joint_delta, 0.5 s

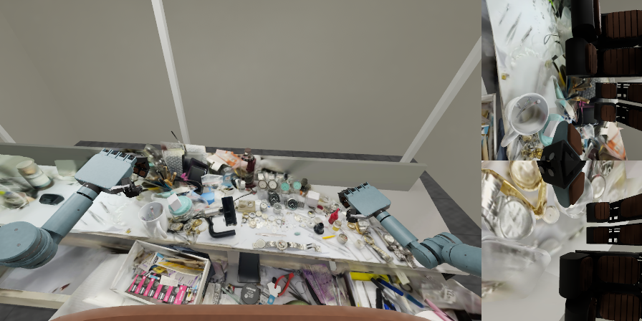R joints 144 -52 -22 37 -97 -52 -4, 573 -440 24, 15 -19 -97, -98 9 -16, 21, tips -72 -78 103, -72 -106 108, -50 -119 108, -14 -82 62, 5 -92 53. L joints -160 -38 8 117 43 -59 78, 508 330 251, 25 3 -97, 96 11 25, 36, tips -73 78 104, -75 121 111, -53 135 111, -12 83 62, 8 92 53. Torso joints 247. Base. Camera 57 0 698, 78 1 -63, 1 -100 -1

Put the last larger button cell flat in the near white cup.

R571612563713502605396569t498515512i479457510m480456507r500500499l500500500 L500500500500500500500501t500500500i500500500m500499500r500500500 B500500500
